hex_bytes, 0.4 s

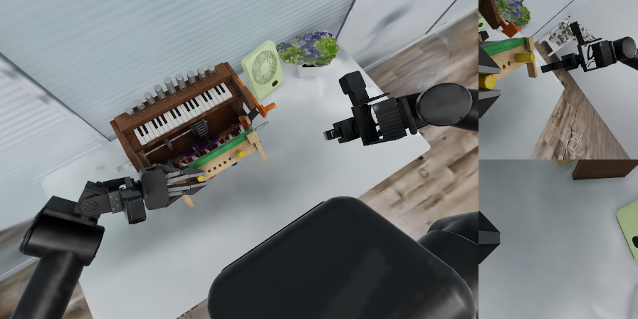R 261 696 299, -27 94 21, 91 17 39, 0. L -92 570 139, 90 34 28, 9 48 -87, 17. Camera 848, 0 95 31, 100 0 0

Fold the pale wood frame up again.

800800800800800800FFF7D06177407A78D260EFFF
